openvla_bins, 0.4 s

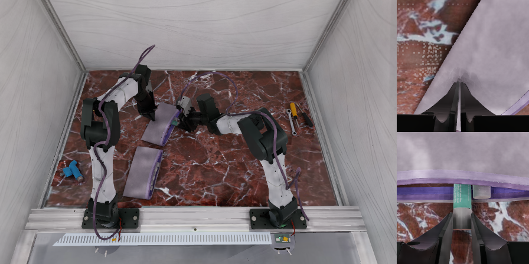R -81 -37 1082, -83 -3 55, 36 -79 49, 18. L -203 -67 1085, 14 34 93, 97 -24 -6, 0. Camera 941, 1 -50 -86

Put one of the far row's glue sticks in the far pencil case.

131 124 118 135 122 124 97 128 128 128 128 128 128 0
